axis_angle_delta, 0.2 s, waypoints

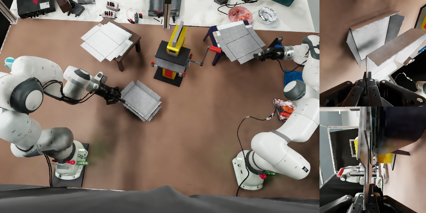R 642 -569 172, -17 99 0, 0 0 -100, 3. L 308 240 121, -22 -81 -54, 71 -51 48, 3. Camera -145 14 1286, 35 0 -94, 5 -100 2

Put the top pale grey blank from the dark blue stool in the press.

right position: 0.0 0.0 0.0; rotation: -0.96 -0.19 -0.18 0.1; gripper: 0.0
left position: 0.2 -0.2 -0.1; rotation: -0.20 0.65 -0.73 0.7; gripper: 0.0
